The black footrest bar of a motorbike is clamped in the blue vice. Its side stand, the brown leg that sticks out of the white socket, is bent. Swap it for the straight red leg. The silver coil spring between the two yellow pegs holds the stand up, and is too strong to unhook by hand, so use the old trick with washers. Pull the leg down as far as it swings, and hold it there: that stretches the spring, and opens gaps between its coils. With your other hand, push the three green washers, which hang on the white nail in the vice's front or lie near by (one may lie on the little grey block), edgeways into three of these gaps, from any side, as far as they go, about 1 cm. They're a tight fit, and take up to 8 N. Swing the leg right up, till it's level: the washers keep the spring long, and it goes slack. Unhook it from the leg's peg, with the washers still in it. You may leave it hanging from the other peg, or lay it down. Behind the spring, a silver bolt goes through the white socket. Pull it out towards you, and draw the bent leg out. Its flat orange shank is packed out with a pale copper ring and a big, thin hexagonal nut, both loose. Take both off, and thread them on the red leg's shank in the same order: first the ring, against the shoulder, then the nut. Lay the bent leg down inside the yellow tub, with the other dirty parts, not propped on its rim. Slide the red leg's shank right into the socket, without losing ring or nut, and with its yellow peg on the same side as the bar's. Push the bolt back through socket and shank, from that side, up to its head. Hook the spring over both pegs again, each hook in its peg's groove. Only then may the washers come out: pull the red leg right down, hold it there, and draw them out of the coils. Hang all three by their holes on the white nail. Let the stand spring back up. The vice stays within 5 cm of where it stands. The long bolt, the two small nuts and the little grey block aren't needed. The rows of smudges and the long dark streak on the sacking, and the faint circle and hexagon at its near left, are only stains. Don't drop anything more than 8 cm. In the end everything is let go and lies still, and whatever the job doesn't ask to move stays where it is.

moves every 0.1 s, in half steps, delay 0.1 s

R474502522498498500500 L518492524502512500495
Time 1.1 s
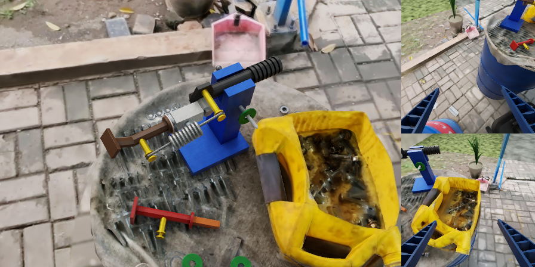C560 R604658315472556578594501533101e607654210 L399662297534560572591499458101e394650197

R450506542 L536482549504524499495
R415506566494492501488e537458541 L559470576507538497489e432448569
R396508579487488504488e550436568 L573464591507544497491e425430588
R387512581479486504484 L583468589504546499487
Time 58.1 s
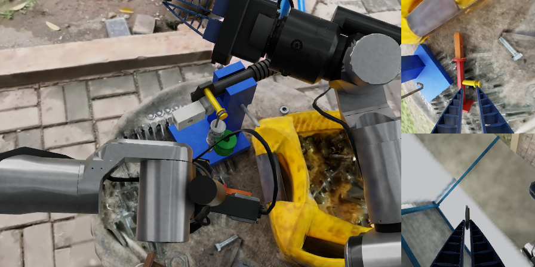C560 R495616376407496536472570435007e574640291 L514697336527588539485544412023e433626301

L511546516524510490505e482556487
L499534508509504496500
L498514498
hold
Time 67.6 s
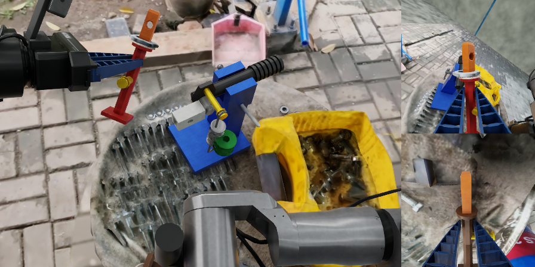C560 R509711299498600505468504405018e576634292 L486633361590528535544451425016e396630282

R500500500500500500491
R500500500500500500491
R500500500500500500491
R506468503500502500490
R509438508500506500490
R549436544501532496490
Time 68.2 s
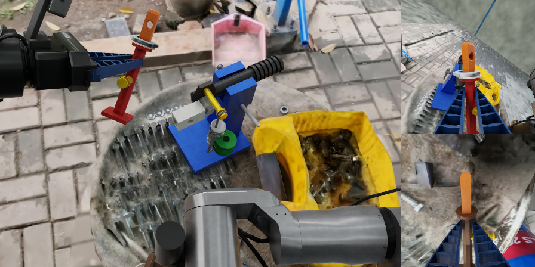C560 R510707299499600504467503406016e578632292 L486633361590528535544451425016e396630282

R587450569497554493490
R611454583497564493490 L500520490507498528490
R609452583499564496490 L499538482512496555490
R611450583500562498490 L495544473519498573490
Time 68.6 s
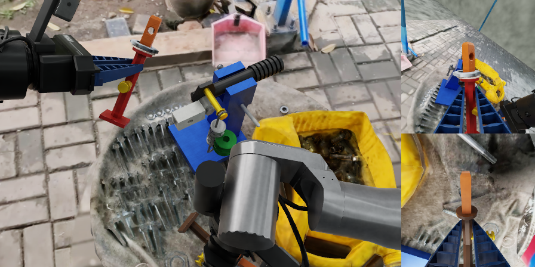C560 R527697311503600501436503423016e586624289 L486636360585538537551458425016e395626282

R611450581502560500490e548452470 L488550467522500577490
R613452582504556501490e542456471 L483552462524500578490e514446511
R615456582504554501490 L479554461526500578490e525462519
R615466580504550503490 L481560458527502576490
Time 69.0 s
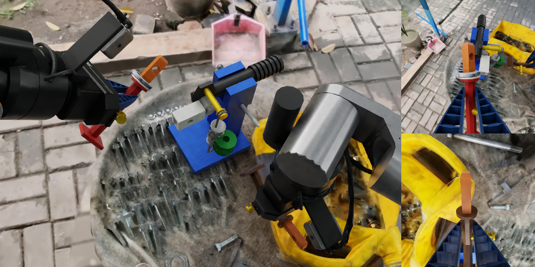C560 R549688327504600501411504455016e595617284 L482647354553571547564503424016e397612284

R615472580504548501490 L482566456527504576490
R613486580504542501490 L485578459527506572490
R611496579504538499490 L493584462528508570490
R586504563504530499490 L513562482516508546490
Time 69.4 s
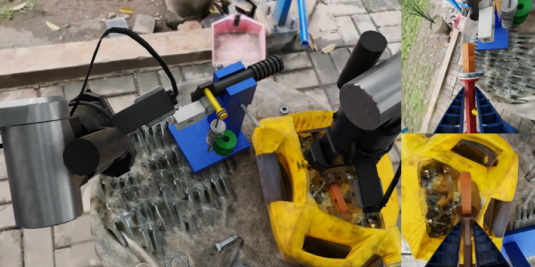C560 R572684343504600502401504485016e597615282 L478661346512577562550549429016e407609291

R563506546504520499490 L535530500508506522490
R530504524502508498490 L518506511504500509490
R511502508 L506504501
R498500502
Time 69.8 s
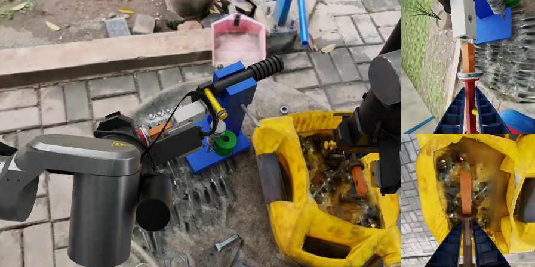C560 R583685351505600503400505497016e594615284 L482666346502575566539560431016e417611297

hold
hold
R500534500 L500502502504500499490
R500572500 L504500503509498498490
R501604494 L509502506
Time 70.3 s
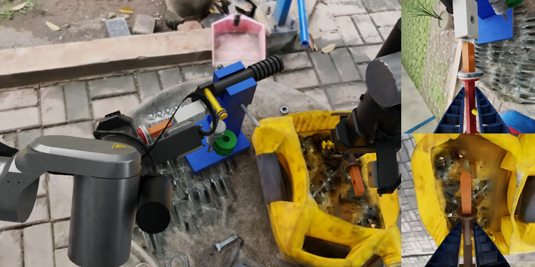C560 R582689352505600505400505496016e594617284 L482666346502573568540562432016e418611297

R501612494 L519502508
R503588494 L522500512e521488506
R501562494 L522498512e521484506
R502528498 L513500506
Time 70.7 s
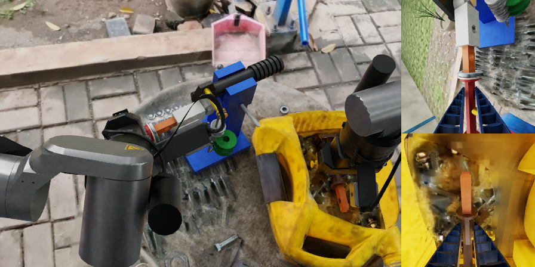C560 R582707351505600504400505496016e593625285 L485666348502572569540563433016e421610298

R500512498 L506500503
hold
hold
hold
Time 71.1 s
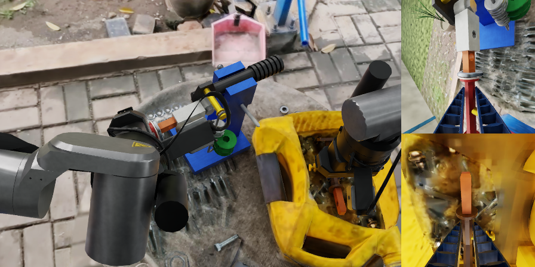C560 R582710351505600503400505496016e592627285 L486666348502572569540563433016e422609299

hold
R500500500500500500515 L517500509
R500500500500500500515 L534500516
R500464500500500500512 L532494516497500508490
R498430498 L522488512494500513490
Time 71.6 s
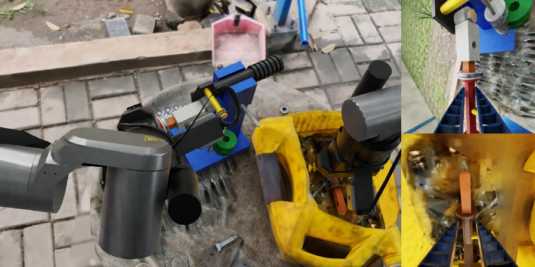C560 R582709351505600503400505496029e592626285 L490666351501573569540563433016e426609300

R499392504 L517492509497498508490
R499376504 L517496507
R504406525523482484500 L509498504e506482499
R505444542545462468500 L504498501e503480496
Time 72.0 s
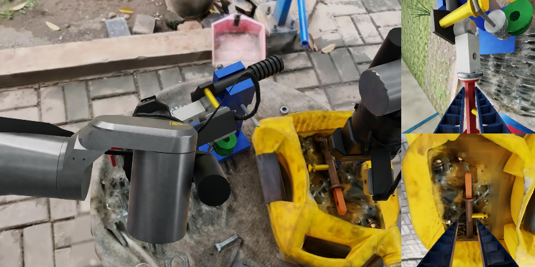C560 R583689352507600506400508494030e595618284 L493665352497574567537563432016e432608301

R500470535549444452500 L504498501500502498517
R497474530549436442500e545506455 L504498501500502498517
R481480517544430439500e535516462 L501478482500500500513
R470484507540428438500 L500458465
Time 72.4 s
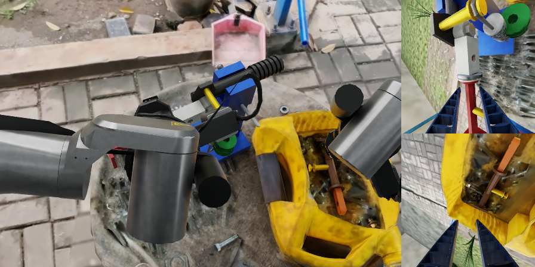C560 R583680361530582549420549467030e603615276 L493665351498574567537563432031e433605301

R463488493534428435500 L520462447503496496500
R457492482531430432500 L537480434505492493500e540464495
R446496472527432430500 L554528418502496480500e536486501
R441500465526434427500 L556562419501498472500
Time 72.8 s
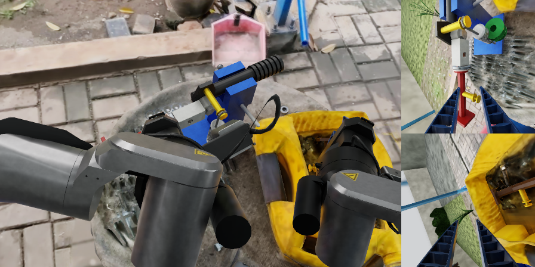C560 R575675362527548584476588458030e608619270 L499660340499573568544562435032e436602300

R433502457528438426505e515542474 L542598424495504462500
R430504450530440424505e513542472 L533612433490512455500
R421510443532444427500 L517622438482514452500
R417510442536446425500 L514624437477516449500
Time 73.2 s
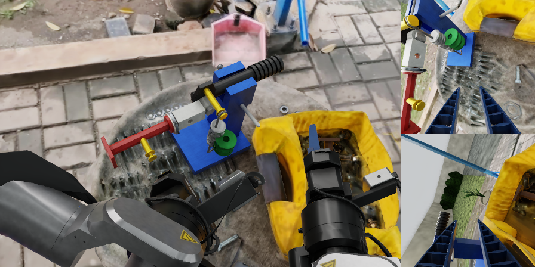C560 R560671355502515599542589485034e610625266 L509677326525571566557544431032e432613301

R410508445540448424500 L514618435473518450500
R410508447544452425500 L516612436470520454500
R411502463549454424500e498532491 L516586448474514467500
R415502478551456424500e499522492 L509564461478508478500
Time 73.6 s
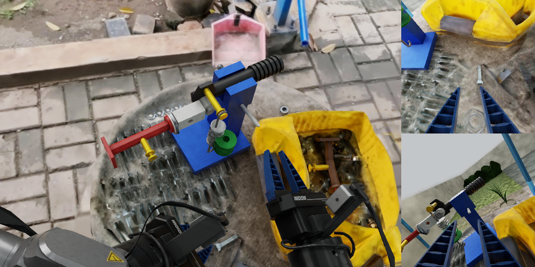C560 R540670344466491594580549534034e610630265 L515698314558567547555510417032e414631294

R443498502542468437505 L508528479488504488500
R459496515532474447505 L493514495
R479490514518486471500 L496502501
R499494508506498491500
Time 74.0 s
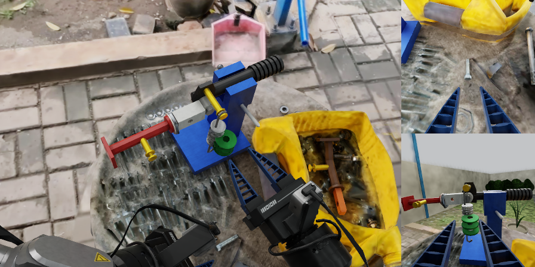C560 R528670344440488579580502560039e609631265 L516704310564565541553500415032e409637291

Re503504492
hold
hold
hold
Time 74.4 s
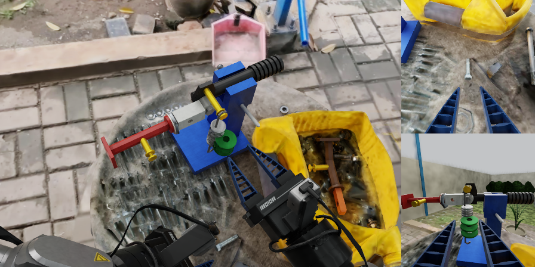C560 R527670344440488579580499560039e610631265 L516704310564565541553500416032e410637291

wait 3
L518516511500504500500
L536532523500506500500
L537532521502504500494
L528524513502504500494
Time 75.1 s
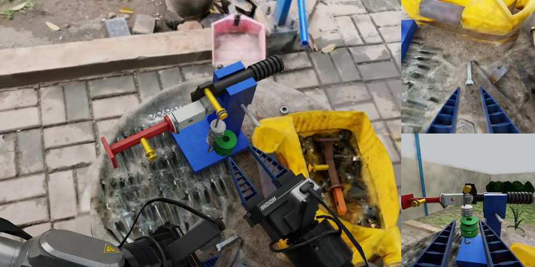C560 R528670344440488579580499560039e610631265 L520708314565565539552500415031e412638292

L513514504500502500477
L504506501500500500480
L503502496500500500490
L503502496500502500493
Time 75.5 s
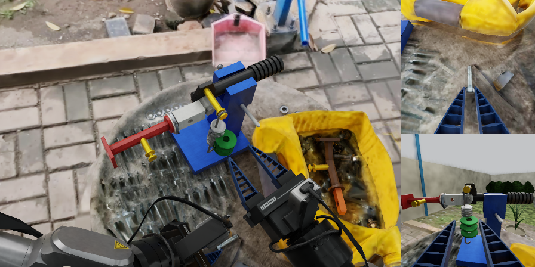C560 R528670344440488579580499560039e610631265 L522710315565565539552500414015e415640293

L503502496500502500493
L500502498500500502493
L500474500498496500490
L500446500498492498490
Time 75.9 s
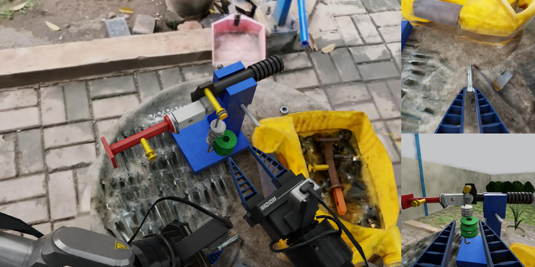C560 R528670344440488579580499560039e610631265 L522710315565565539552500414015e416641293

L502432511497464485490
L501438516492436476490
L494446509497428461490
L486442512507426450490
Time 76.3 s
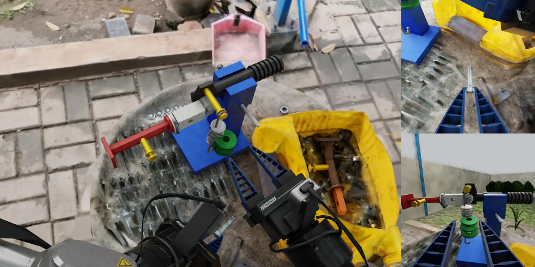C560 R528670344440488579580499560039e610631265 L521697319557558558576489436015e417647290

L473454513509432439490
L473454515515442428490
L468466519518454424490e490592386
L472468519519464418490e494578387
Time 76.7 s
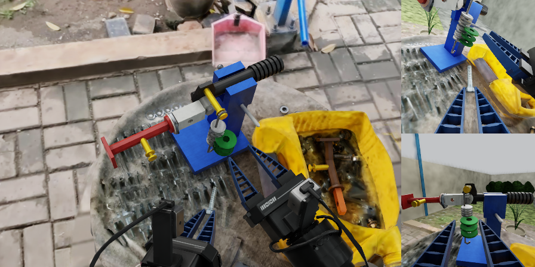C560 R528670344440488579580499560039e610631265 L516685324544526586583453472015e420667276

L475470528514472413490
L484466532512480413490
L493460537510486412490
L501458539506492410490e558534462
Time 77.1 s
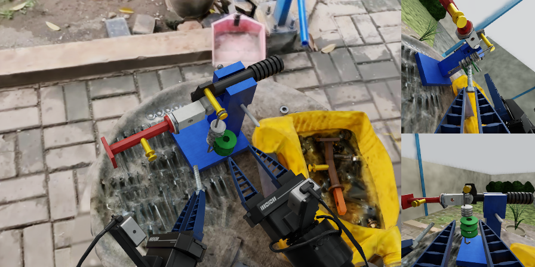C560 R528670344440488579580499560039e610631265 L511677330531491595542412478015e423679260

L511454541503494409490e576530471
L512458543497492408490
L517460538498494424490
L519464530497496440490
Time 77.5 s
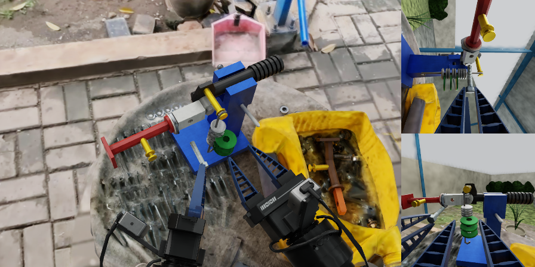C560 R528670344440488579580499560039e610631265 L513669338515475596480404479015e436683256

L508478524498498469490
L499488518501500492490
L493498515
L494498513e491490527
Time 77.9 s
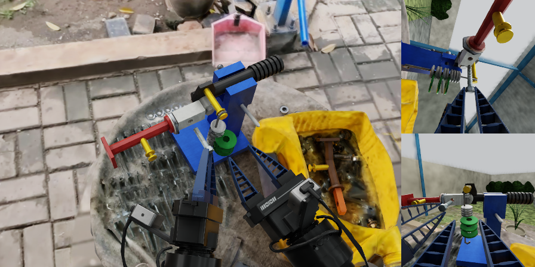C560 R528670344440488579580499560039e610631265 L514665342509474596462410479014e444683258

L497496508e493488529
L502494502
L502496500
hold
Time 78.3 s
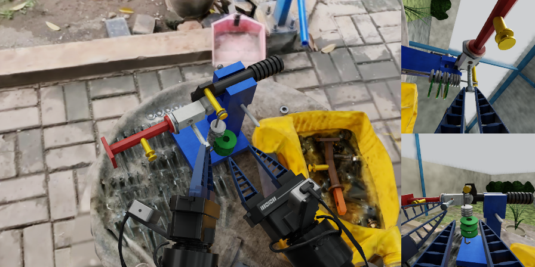C560 R528670344440488579580499560039e610631265 L513665344509474596462410479014e442682261

hold
L502496498
L502496498
hold
hold
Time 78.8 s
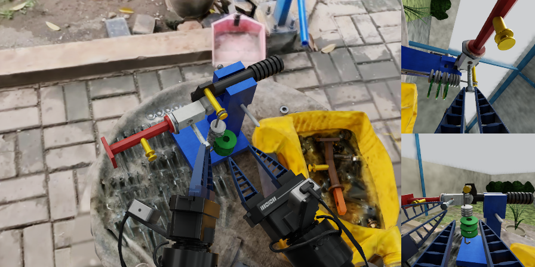C560 R528670344440488579580499560039e610631265 L513665344509474596462410479014e442682261

hold
L500500500
L498498502498498500490
L495498505
L492500511
L492500513e490488523
L491500515e489486528
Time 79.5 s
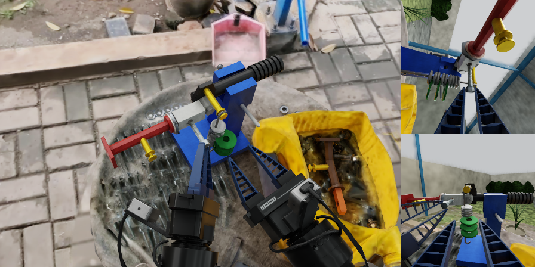C560 R528670344440488579580499560039e610631265 L512665345508474596461410480014e442681262

L494498513
L494502513
L497502508
L497500506
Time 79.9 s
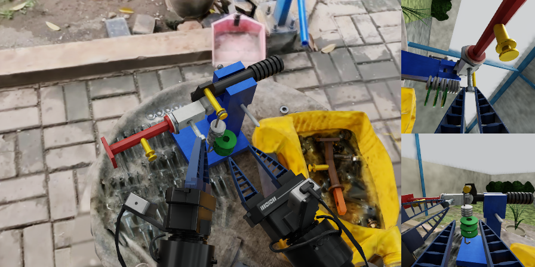C560 R528670344440488579580499560039e610631265 L511665347508474596462410479014e441680265

hold
hold
L492502513
L485502524500502502490
L482500529
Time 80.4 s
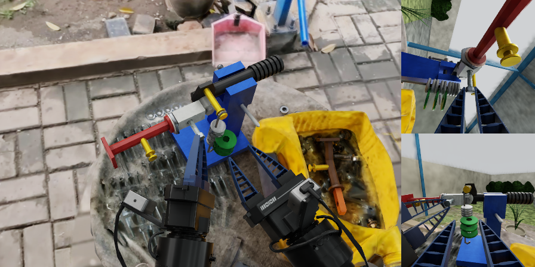C560 R528670344440488579580499560039e610631265 L510665349509474596462410479014e440679266

L483500527
L485500524
L486500522
L492500513498500500514
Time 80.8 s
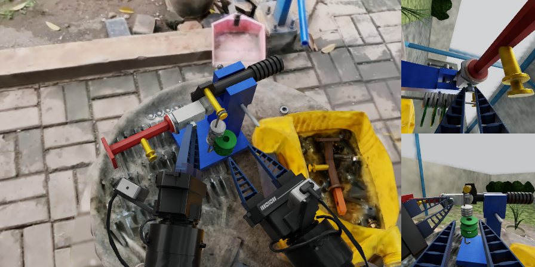C560 R528670344440488579580499560039e610631265 L507665354510475596462410480014e437678268

L497500506498500500511e494494511
L498500502500500500508e496494509
hold
hold
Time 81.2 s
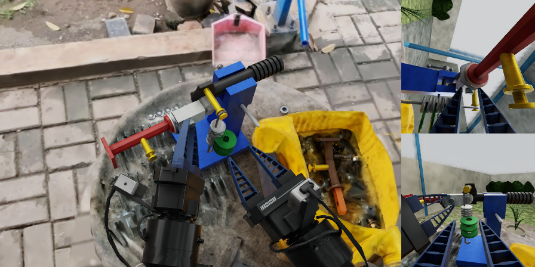C560 R528670344440488579580499560039e610631265 L507665355510475596462410481025e436677269

hold
L497502473502504509500
L496502444505508515500
L500484425512524543500
L505464418522538569500
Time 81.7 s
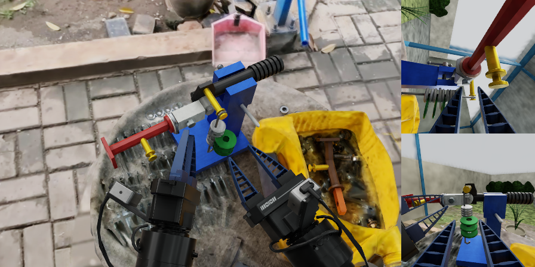C560 R528670344440488579580499560039e610631265 L507664347518473595471407479025e429675269

L505454428528546580500e350416511
L516452436528548582500e365390516
L512454459528546580505
L515458474530548581505
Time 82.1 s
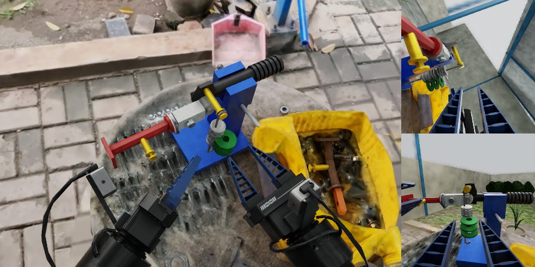C560 R528670344440488579580499560039e610631265 L510656333561481577517408464026e402657271

L508468499531550583500
L501474514531552583500
L479484535530548581500e492342513
L466494541528544578500
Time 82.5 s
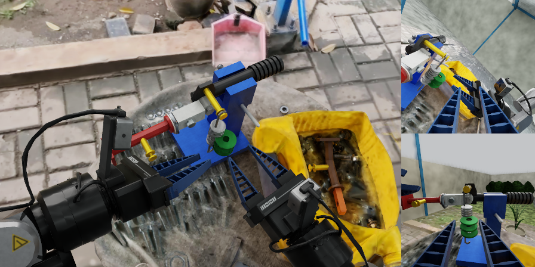C560 R528670344440488579580499560039e610631265 L511653332587515547545438435029e391621278

L436506547523540584505
L416514548520536589505
L392516543512526590505
L383522529504520588500
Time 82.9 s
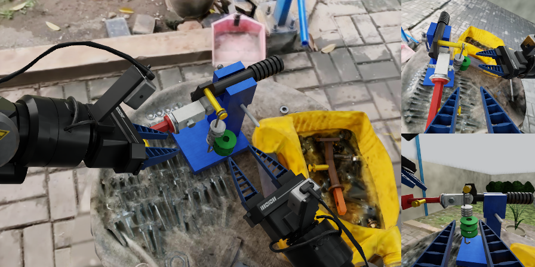C560 R528670344440488579580499560039e610631265 L496657340574562527549479415034e397598280

L403516517500510567500
L431512510497504548500
L467508502498502524500
L494500501499500506500
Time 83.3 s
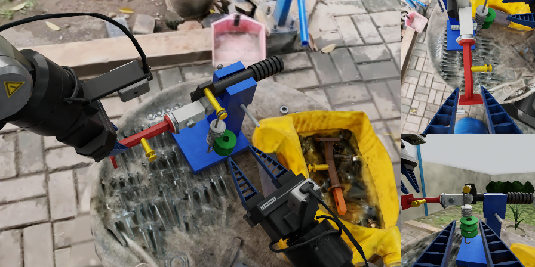C560 R528670344440488579580499560039e610631265 L478660343542588522548500412036e405589283

hold
hold
R484496519 L513526504
R468494539 L525550509
R458488551500498502500 L521554506498500502495
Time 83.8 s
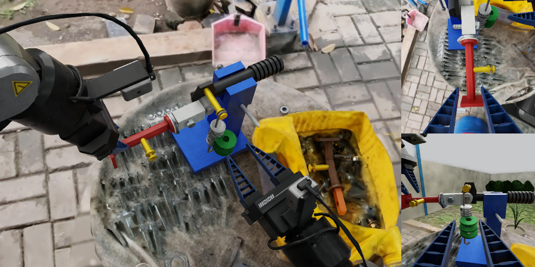C560 R526670347440489579580499560039e609631266 L479663345541588523548500412036e406589284

R458488553 L513540504498500502495
R466490541 L508520503
R475492528e483516513 L502508498
R489498514502500502478e493514503 L500502500500500500469
